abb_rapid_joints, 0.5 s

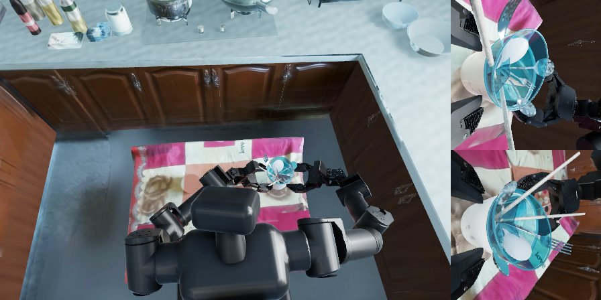R joints -14 -53 37 -58 -33 -28 61, 398 -309 74, 28 81 -51, 95 -32 0, 72. L joints -30 5 -57 -70 8 19 -33, 405 -225 78, 13 -84 -52, -99 -15 0, 71. Camera -87 8 1336, 47 -2 -88, -8 -100 -2
T_ROB_R: MoveAbsJ [-14.0,-53.3,37.2,-57.9,-32.6,-27.6,60.6], vmax, fine, tool0;
T_ROB_R: g_MoveTo 71.9;
T_ROB_L: MoveAbsJ [-30.3,4.9,-57.2,-70.2,7.8,18.7,-33.3], vmax, fine, tool0;
T_ROB_L: g_MoveTo 70.7;

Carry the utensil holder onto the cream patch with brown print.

T_ROB_R: MoveAbsJ [-15.8,-49.8,37.7,-52.6,-31.4,-30.7,62.7], vmax, fine, tool0;
T_ROB_R: g_MoveTo 67.3;
T_ROB_L: MoveAbsJ [-33.2,4.5,-61.8,-65.9,12.4,14.2,-31.2], vmax, fine, tool0;
T_ROB_L: g_MoveTo 66.9;
